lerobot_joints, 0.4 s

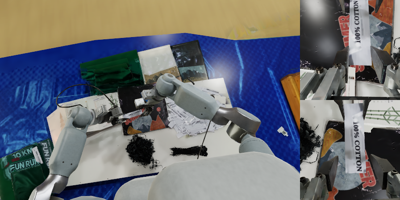R joints -23 73 -31 72 -11 -22 -65, 423 87 160, -11 49 -86, 97 23 0, 51. L joints 58 -50 -9 -87 5 13 63, 409 158 162, 15 -62 -77, -97 -22 -1, 30. Camera 103 66 1190, 35 -5 -94, -14 -99 0
{"right_j1.pos": -23.4, "right_j2.pos": 72.8, "right_j3.pos": -31.1, "right_j4.pos": 71.8, "right_j5.pos": -10.6, "right_j6.pos": -22.2, "right_j7.pos": -65.3, "right_grip.pos": 51, "left_j1.pos": 57.6, "left_j2.pos": -50.0, "left_j3.pos": -9.4, "left_j4.pos": -86.8, "left_j5.pos": 5.1, "left_j6.pos": 12.5, "left_j7.pos": 63.2, "left_grip.pos": 29}

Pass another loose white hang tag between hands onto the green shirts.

{"right_j1.pos": -23.6, "right_j2.pos": 70.0, "right_j3.pos": -30.3, "right_j4.pos": 72.1, "right_j5.pos": -9.8, "right_j6.pos": -19.6, "right_j7.pos": -65.8, "right_grip.pos": 52, "left_j1.pos": 62.8, "left_j2.pos": -45.2, "left_j3.pos": -14.5, "left_j4.pos": -88.1, "left_j5.pos": 1.4, "left_j6.pos": 10.2, "left_j7.pos": 63.2, "left_grip.pos": 24}
